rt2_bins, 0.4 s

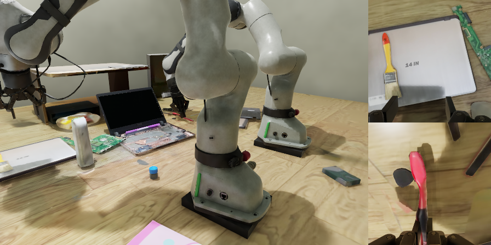R 534 -269 30, -42 10 -90, -23 -97 0, 11. L 613 501 207, 29 -10 -95, -32 -95 0, 65. Camera -290 772 437, 58 -74 -32, -79 -62 0

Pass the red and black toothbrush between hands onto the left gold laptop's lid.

0 128 128 151 128 128 128 255 128 128 128 128 128 128 65
